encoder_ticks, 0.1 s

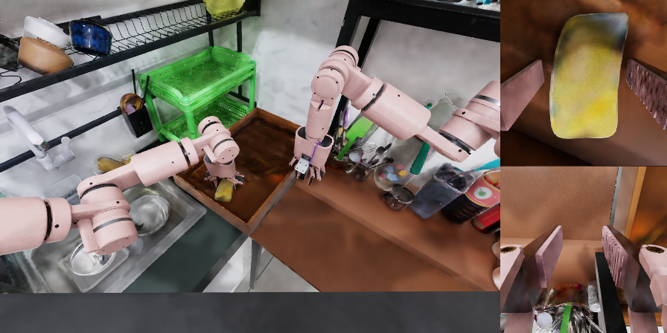R joints -17 81 42 -69 52 111 -85, 477 -178 195, 14 -10 -99, 60 80 0, 35. L joints -138 -118 125 -48 -6 84 -51, 540 74 67, 21 -4 -98, -15 -99 1, 70. Torso joints 135. Base. Camera 61 4 711, 67 -2 -75, -1 -100 2
1860,2967,2523,1260,2638,3311,1076,35,480,707,3472,1506,1984,3008,1470,70,135,0,0,2048

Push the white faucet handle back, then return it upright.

1860,2967,2523,1260,2638,3311,1076,36,480,707,3472,1485,1984,3031,1470,70,135,0,0,2048
